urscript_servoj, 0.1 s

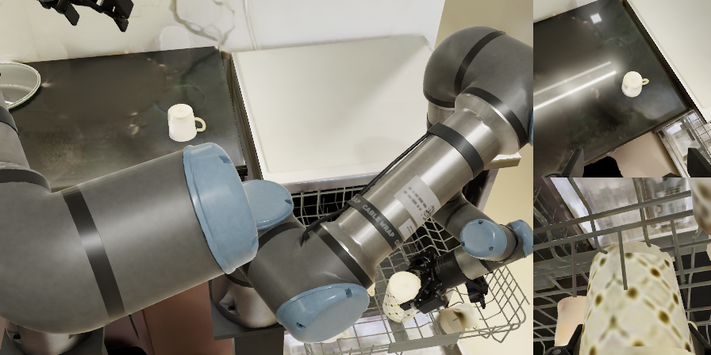R joints -156 -153 -105 -50 116 30, 147 -532 -275, 18 68 -71, -97 25 0, 84. L joints -70 -42 -120 -87 70 41, 304 42 374, 43 -21 -88, -42 -91 1, 88. Camera -593 -97 805, 74 -11 -67, -15 -99 0
servoj([-2.7243, -2.6620, -1.8380, -0.8730, 2.0248, 0.5174]) # right
rq_move(12) # right
servoj([-1.2185, -0.7331, -2.0866, -1.5263, 1.2216, 0.7169]) # left
rq_move(0) # left

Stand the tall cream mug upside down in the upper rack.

servoj([-2.7310, -2.6519, -1.8302, -0.8926, 2.0208, 0.5118]) # right
rq_move(0) # right
